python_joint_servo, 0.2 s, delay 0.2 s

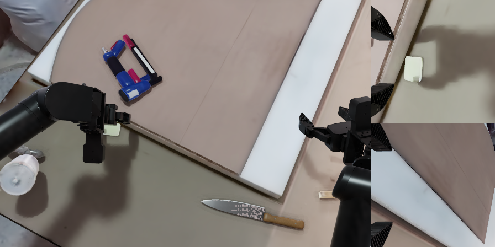R joints -18 -17 -9 -114 11 73 43, 579 -328 154, 76 22 -61, 27 -96 -2, 105. L joints -90 50 -104 -83 -43 -40 -48, 533 272 82, 29 3 -96, -5 100 1, 70. Camera 155 15 1042, 37 3 -93, 9 -100 0
right.servo_j([-0.316, -0.302, -0.151, -1.991, 0.191, 1.268, 0.742])
right.gripper.move(0.105)
left.servo_j([-1.577, 0.871, -1.821, -1.450, -0.756, -0.699, -0.841])
left.gripper.move(0.070)

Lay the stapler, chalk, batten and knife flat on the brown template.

left.servo_j([-1.561, 0.867, -1.837, -1.414, -0.816, -0.737, -0.761])
left.gripper.move(0.069)
